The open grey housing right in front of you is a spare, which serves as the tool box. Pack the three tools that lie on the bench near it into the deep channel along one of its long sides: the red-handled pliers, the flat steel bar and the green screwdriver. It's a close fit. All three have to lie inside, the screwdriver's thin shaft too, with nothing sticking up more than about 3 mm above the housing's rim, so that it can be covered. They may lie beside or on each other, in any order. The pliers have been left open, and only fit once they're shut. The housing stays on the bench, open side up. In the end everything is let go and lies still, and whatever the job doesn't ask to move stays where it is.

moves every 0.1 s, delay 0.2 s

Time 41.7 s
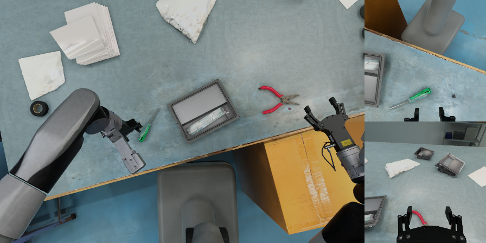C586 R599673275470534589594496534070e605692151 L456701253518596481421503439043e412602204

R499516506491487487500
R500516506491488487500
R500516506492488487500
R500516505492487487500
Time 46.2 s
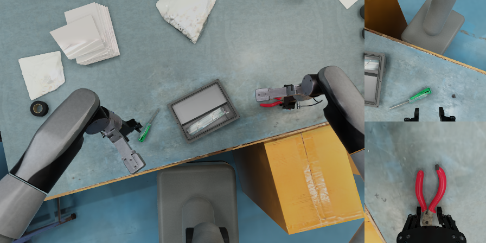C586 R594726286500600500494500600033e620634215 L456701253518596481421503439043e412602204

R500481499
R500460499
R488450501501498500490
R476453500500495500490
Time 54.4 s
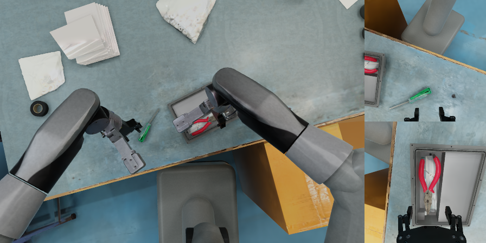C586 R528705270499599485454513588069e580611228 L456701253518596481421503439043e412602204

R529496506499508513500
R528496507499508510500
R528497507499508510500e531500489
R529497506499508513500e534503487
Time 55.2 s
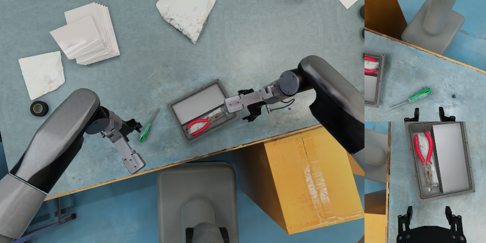C586 R550702275467593486471504596069e610612220 L456701253518596481421503439043e412602204

R527498507499508510500
R526498506499508511500
R529499507499508510500
R516500504500504505500
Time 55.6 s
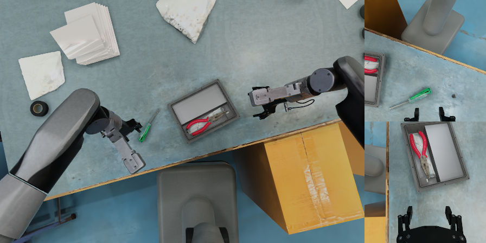C586 R559701278453588489479501598069e618615216 L456701253518596481421503439043e412602204

R513500503500504504500
R512498503500503505500
R515499503499504505500
R511500503499503504500
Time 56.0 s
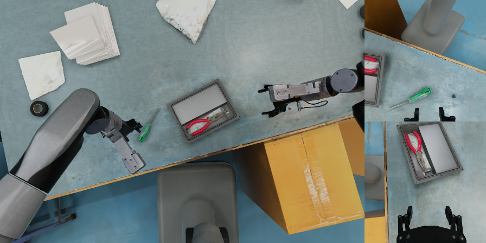C586 R568700280444582493488500599069e623618212 L456701253518596481421503439043e412602204

R509500502500503504500
R507500502500502503500
R507500502500502503500e500498500
R506500502500502503500e499497500
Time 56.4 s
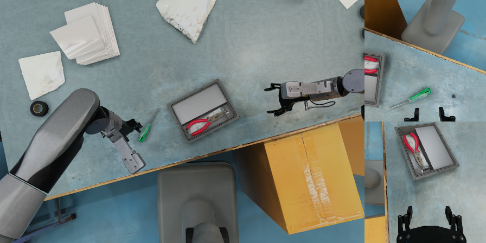C586 R572699281439579495492500600069e625620211 L456701253518596481421503439043e412602204

R508500502
R505499502500501501500
R502500501
hold
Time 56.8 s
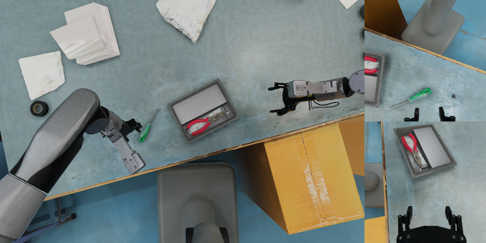C586 R574699281436577496494500600069e625620211 L456701253518596481421503439043e412602204

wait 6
L500501501501502500500e500501500
L501505504503508500500e502503504
L504511507504516501500e506507509
L506516508505523502500e509511514
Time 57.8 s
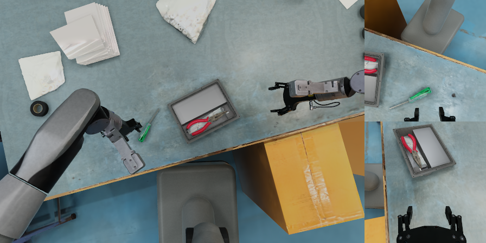C586 R575699281436576496494500600069e625620211 L456701254517597481419503442043e412603204

L509520508504528502500e511514516
L510522505503531502500e513517517
L512523502502532502500e513518517
L512522498500530502500e513519515
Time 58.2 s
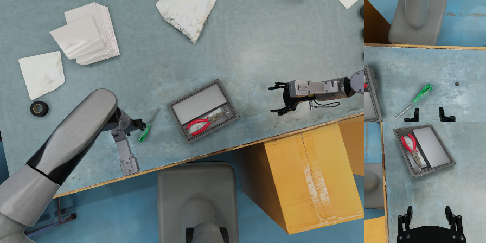C586 R575699281436576496494500600069e625620211 L457708257508598483404504473043e416607209

L510520496498528502500e513519514
L508518495497524502500e512518512
L506514495497517501500e509514509
L504508497498510501500e506509505
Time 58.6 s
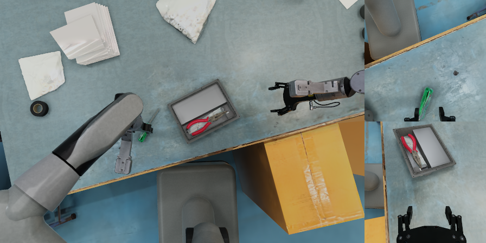C586 R575699281436576496494500600069e625620211 L461716257498598482401501515043e420614214

L501503500499504501500e503504502
hold
hold
hold
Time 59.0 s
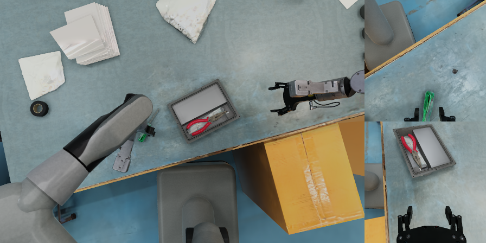C586 R575699281436576496494500600069e625620211 L462719255494598480404500527043e422618216

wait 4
L501504499
L501509499
L501512499500501499500
L501512499
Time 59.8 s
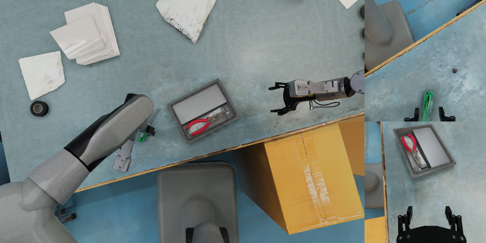C586 R575699281436576496494500600069e625620211 L462720255494598480404500528043e423618217

L501512498e503501502
L501512499e505499503
L499506500501500501460
L499502500501500500460
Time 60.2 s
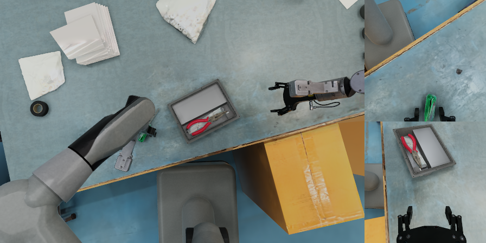C586 R575699281436576496494500600069e625620211 L462725255495598480404501529043e423621217

L500500499500500500469
L500500500500500500479
L500500500500500500479
L500500500500500500479
